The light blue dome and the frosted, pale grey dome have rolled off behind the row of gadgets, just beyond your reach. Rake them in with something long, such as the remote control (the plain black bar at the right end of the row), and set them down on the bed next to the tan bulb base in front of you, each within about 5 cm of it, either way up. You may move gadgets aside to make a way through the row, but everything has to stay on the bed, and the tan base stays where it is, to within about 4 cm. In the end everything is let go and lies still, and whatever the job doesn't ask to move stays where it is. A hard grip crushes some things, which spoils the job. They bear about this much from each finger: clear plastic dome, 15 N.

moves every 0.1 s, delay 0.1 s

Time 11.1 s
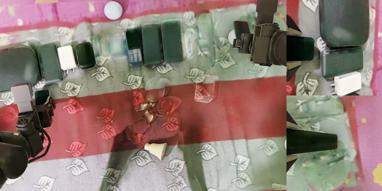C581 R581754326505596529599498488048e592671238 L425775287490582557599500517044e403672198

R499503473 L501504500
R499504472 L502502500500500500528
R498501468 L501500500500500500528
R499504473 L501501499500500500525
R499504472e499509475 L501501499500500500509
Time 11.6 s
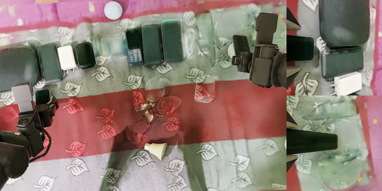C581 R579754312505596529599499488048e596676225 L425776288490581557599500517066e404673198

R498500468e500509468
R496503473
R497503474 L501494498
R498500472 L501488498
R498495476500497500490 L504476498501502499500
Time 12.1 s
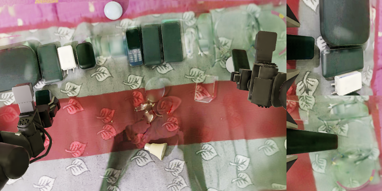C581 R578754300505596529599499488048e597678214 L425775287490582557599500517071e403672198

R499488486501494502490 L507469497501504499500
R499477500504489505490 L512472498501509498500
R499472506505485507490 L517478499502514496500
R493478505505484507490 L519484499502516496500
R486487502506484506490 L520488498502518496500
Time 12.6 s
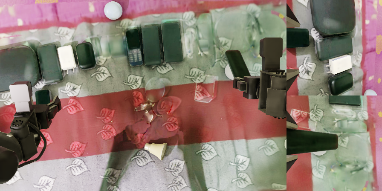C581 R576745298491594533600508506048e606674208 L431762287503580560600495502071e395665196

R478495496506483507490 L522489500503518495500
R476499492505482507490 L520488501503518495500e494492502
R476501490504483507490 L521487501503518495500
R476501491505483507490 L519487501503518496500
R475501492505483508490 L519488501503518496500
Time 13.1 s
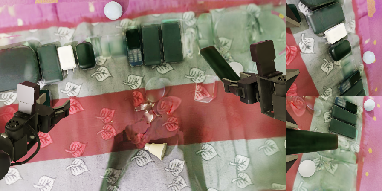C581 R565741297467587537591519537048e615666208 L442757286530576558594487469071e391660198

R475501491504483508490 L520487502503518495500
R476500493505483507490 L519487502503517495500
R476500494505484507490 L518488502503517496500
R475500493505484508490 L519488502503518496500
R476499493505483508490 L519488502503518496500
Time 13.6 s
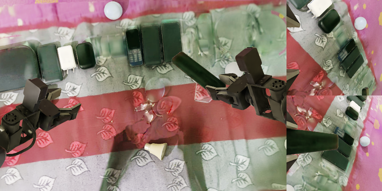C581 R552741294444577531572526564048e618663210 L453751285554569547577481439071e390658202

R477500493505483508490 L519488503503517495500
R476500495506484508490 L520488502503517495500
R475500495505484508490 L520488502503517495505
R474499494505484508490 L520487503503518495505
R475499495506484508490 L520488503503518495500
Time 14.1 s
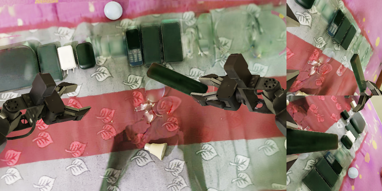C581 R539740291426565518544527585048e616665213 L463745285573562529551478417073e392660208

R474499494505484508490 L520488504504517495500
R475499495505484508490 L519488503503516496500
R478499497505486507490 L517489502503514496500
R484500498503491505490 L512492503503510497500
R486500499502493504490 L509495502501509498500
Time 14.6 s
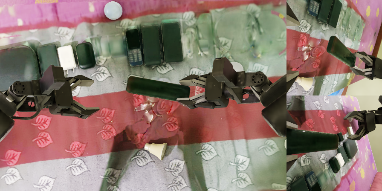C581 R528739288415553502516523596048e609669219 L473739285583555509523480405075e396663215

R488499498502493504490 L509495502501508498500
R488499498502493503490 L508494503502506498500
R491500499502495503490 L506496501501505498500
R491499499502496503490 L505496501501505499500
R494500499501497501490 L504497501501504499500
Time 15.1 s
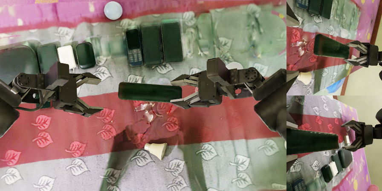C581 R523739287413548494504520598048e605671222 L476737285586552499511481402075e399665218

R494499499501496502490 L504497501501503499500
R493499499501496502490 L504498501501504499500
R492500499501497502490 L505497501501504499500
R494499499 L503498502
R497500500
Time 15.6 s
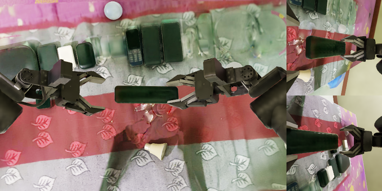C581 R521739287412546490498518598048e602672224 L478736285586550495504482402075e401666220

hold
hold
R498500499
R498500499
hold
hold
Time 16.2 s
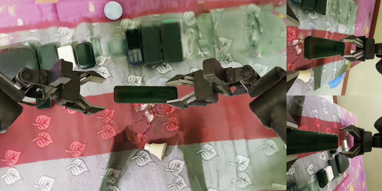C581 R520739287412546490498518598048e602673224 L479736285586550494504482402075e401666221

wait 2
L504500500
L509501500
L518501500
L525501500
L526501500
L524501500
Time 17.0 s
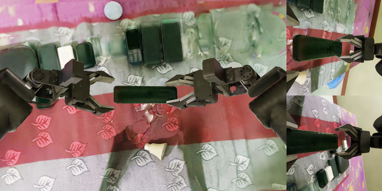C581 R520739287412545490497518598048e602673224 L486737285586550495504482402075e404668222

L517501500500500500460
L512500500500500500460
L505500500500500500460
L502499500500500499460
L502499500500500499460
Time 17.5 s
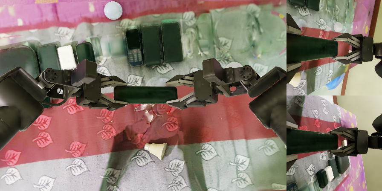C581 R520739286412546489497518598048e602673224 L492737285586551495504482402049e407670223

L502499500500500500460
R500499500500500500540 L502498500
R501499500500500500540 L502498500
R506500500500500500536
R512502501500500500517
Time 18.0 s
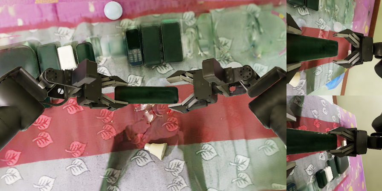C581 R520738286411545489497518598078e602673224 L492737285586550494504482402049e407670223

R524504502500500499500 L496499500
R533505502500501498500 L491499500
R537509507499504494500 L484500503499497501490
R536513509498506491500 L481502506499493503490
R533516514498508488500 L484504510498488506490
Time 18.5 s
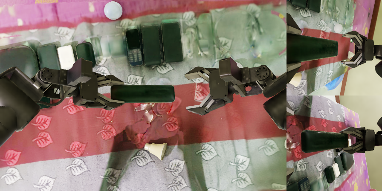C581 R532741288413549491501519598088e606670224 L489737286586551497507482402049e405669222

R531517516498510485500 L489505513497484507490
R518508511500506491500 L494502507498490503490
R519508511500505491500 L494502507498490504490
R526515515499508487500 L492505513498485507490
R519509512499506491500 L495501508499491504490
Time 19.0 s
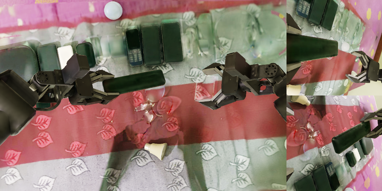C581 R545749294425566501518519596088e610667223 L484739292579560515532480407049e402667219

R518508511499506491500 L495502507498490504490
R525514515498509487500 L491505513497485506490
R519509511499506491500 L495502508499491504490e503505494
R518508511500505491500 L496502509499490504490e505507494
R526514515499508486500 L494504512497484506490
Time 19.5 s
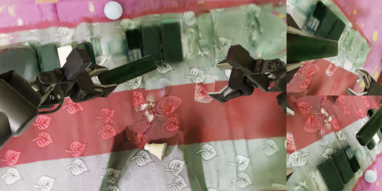C581 R555755299438578508533517593088e610666225 L481741298569567528552481416049e402668218

R518509512499506491500 L496501508498490504490
R515507511499505492500e494503504 L497501509499490504490
R522513513498508488500 L492505513498485506490
R524513515499509488500 L494504515497483506490
R522511515499508489500 L493504516497482507490
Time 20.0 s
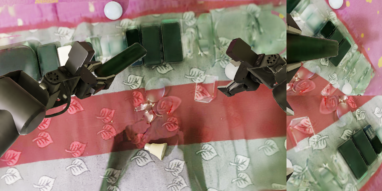C581 R566762305456589512548512587088e608667228 L478743304553574541573485433049e406672217

R520511513499507490500 L493503516498482507490
R517509512499506491500 L493503515498482506490
R515508509499505492500 L493504515497483506490
R512506508499504494500 L493505514497484506490
R507503506500503496500 L495502511498489504490
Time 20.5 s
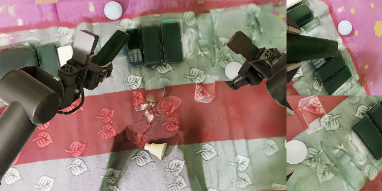C581 R575767310472595514558505581088e604668232 L474745312528582550592493460049e417678218

R507502506500502497500 L496502508499491503490
R506502505500502497500 L494502508499491504490
R506502504500502497500 L496503506498492503490
R505502503500501497500 L496502506499493502490
R504501503 L496501505499495501490
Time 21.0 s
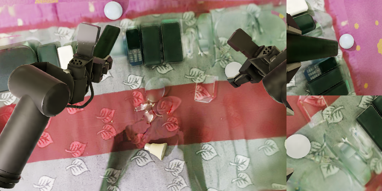C581 R577769312478596515561502579088e602668234 L472746316514584552597498476049e426682220

R504501504500502498500 L497501504499496501490
R506502504500502497500 L496501504499496502490
R506502504500502497500 L497501504499496502490
R504500503 L498501503
R502499502 L498501501
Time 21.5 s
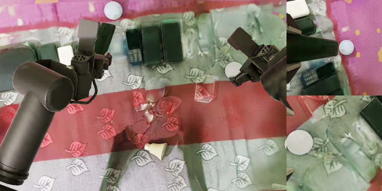C581 R579770313482597515563500577088e600668235 L471747317509585551598500483049e430683221

R501499502 L498501500
R501499502 L498501500
R501499502 L498501500
R502499501 L498500500
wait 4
R500504501 L500500508
R500508501 L502501516
R497513501 L506501528
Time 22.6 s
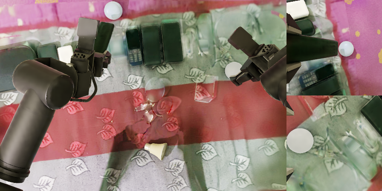C581 R580771313483597515564499577088e599669236 L471747319508586551599501483049e431682224

R496517502 L508501534501500500490
R496518502 L508499536
R497515502 L508500536
R498513502 L508501537501500499490
R498513502 L507501538
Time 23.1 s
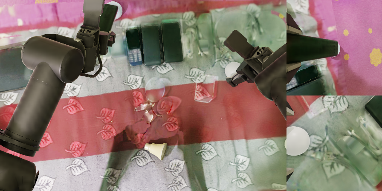C581 R579778314482597515564500577088e593670239 L474749336508585552599501483049e438677237

R498509501 L505500523e507485523
R498506501499500501460 L505505522e510483523
R498505502500500501460 L503515526
R498503501500500500460 L503517516
R498501500500500500460 L501516503
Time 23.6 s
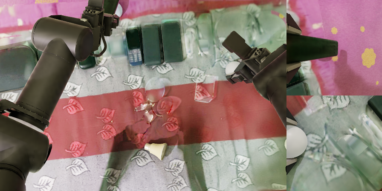C581 R579782314482597515564500577057e587670242 L476752349509585553599500483049e445669250

R498501500500500500460 L497511487498500501490
R498501500500500500460 L497503478495499501490
R498501499500500500460 L496496472491497499490
R498501499 L495494467487496498490e481503493
R498495498 L496493467487493495490e482503493
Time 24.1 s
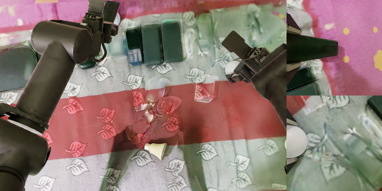C581 R578782315482597515564500577056e588670242 L475755340507590544599499487049e444670248

R498489497 L494493468488491495490
R497478492 L498496466491491494490
R494471488 L500499465494492493490
R494479491 L501502476497495495490
R490485486 L501503479499497497490
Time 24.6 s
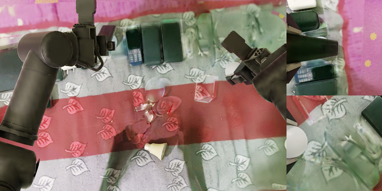C581 R576774311482597515564500577056e597670235 L473752324510595530599489501049e437675240

R487484477500499500490 L503500476500497497490
R486484476 L502503473500497496490e486511473
R485489475500496500490 L502503473500498497490e485509474
R483493471500493500490 L501503473500499498490
R482495469500493500490 L506502473500499497490
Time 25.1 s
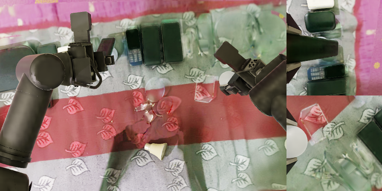C581 R569767301482597514561500580056e604670227 L474752313514594530598484506049e433681228

R483498468500492500490 L504502474501498498490
R483500467500490500490 L505502474501499497490
R483501466499489500490 L505502472
R481501467499489500490 L504502473500500498490
R481500467500490500490 L505501474500500497490e489501478
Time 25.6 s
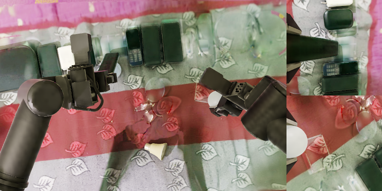C581 R560766285480597511547500588056e609669220 L476753300517593532598480507049e430684215

R482501466500490500490 L505502474e489500479
R483501466499490500490 L504500477500501499490
R482501467499489500490 L506497479
R486500475500492500490 L503497485500501498490
R487501475500493500490e500502490 L501487495
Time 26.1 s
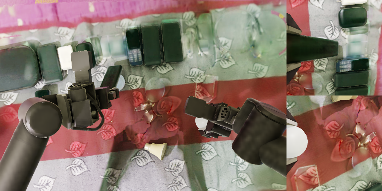C581 R550766270478597507530500595056e611669216 L478752289520593532597477506049e426684206

R486501474500493500490 L497477503
R483503469499493500490 L493478505505501501490
R482502472499493500490 L488484502509501502490
R485502478499495500490 L483501488513502503490
R488503484 L480513480516502503490
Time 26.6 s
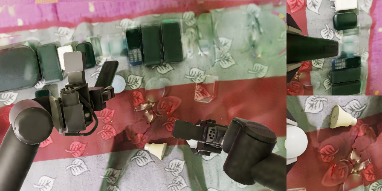C581 R543767258478597504519500598056e610670212 L474744290519589541597478503049e421683201

R491503488 L479521470516503504490
R491503488 L481520469516503504490
R494502493 L490514477508502503490
R494502492500499501490 L489515477508502502490
R493502491 L482515482516503503490
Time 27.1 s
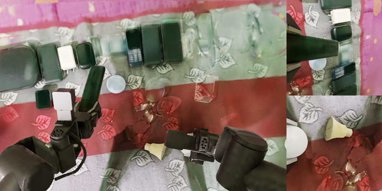C581 R539768252477597504518500598056e609672211 L465751281515576563599485495049e412676182

R494502492 L486519476508502503490
R495501494 L488518476507502503490
R496501495 L485512484513502503490
R495502494 L486518479508501503490
R496501495 L490515482507501502490
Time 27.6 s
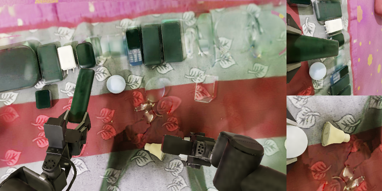C581 R536769249477597504517500599056e608673209 L456757274514561578599492488049e411672173

R498501497 L491509488508501501490
R499501497 L492511486505501501490
R498501498 L493509490504501501490
R499501498 L495507492504500501490
R499500498 L497505494503500501490
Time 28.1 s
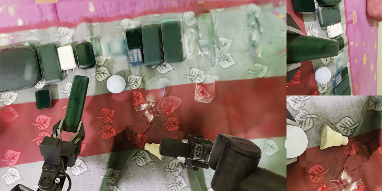C581 R535770248477597504517500599056e607673209 L452761269514552585599497486049e414673170

R499501498 L498504495503501501490
R498501497 L497504495
R498501497 L497505495502500500490
R498501497 L498503496503500500490e509504497
R498501498 L499503497
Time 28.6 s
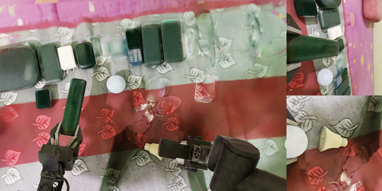C581 R534770247477597504517500599056e606674208 L450763266514547587599499485049e416674170

L498501498
hold
hold
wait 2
R499504500 L499505499
R497508501 L497511499
